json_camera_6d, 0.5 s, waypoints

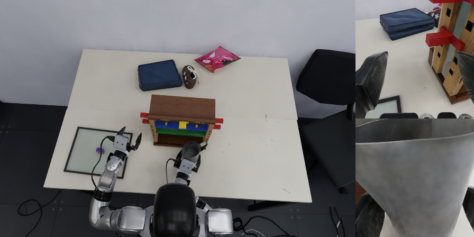R 59 159 1055, 35 -77 53, 93 32 -15, 74. L -192 57 999, 33 -79 52, 94 31 -12, 71. Camera 1096, 2 -42 -91
{"right": {"position": [0.059, 0.159, 1.055], "rotation": [0.060, -0.548, -0.834, 0.934, 0.325, -0.146], "gripper": 0.074}, "left": {"position": [-0.192, 0.057, 0.999], "rotation": [0.061, -0.529, -0.847, 0.944, 0.307, -0.123], "gripper": 0.071}}

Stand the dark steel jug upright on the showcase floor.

{"right": {"position": [0.036, 0.158, 1.060], "rotation": [0.057, -0.533, -0.844, 0.953, 0.282, -0.114], "gripper": 0.033}, "left": {"position": [-0.192, 0.057, 0.999], "rotation": [0.060, -0.530, -0.846, 0.944, 0.307, -0.125], "gripper": 0.071}}
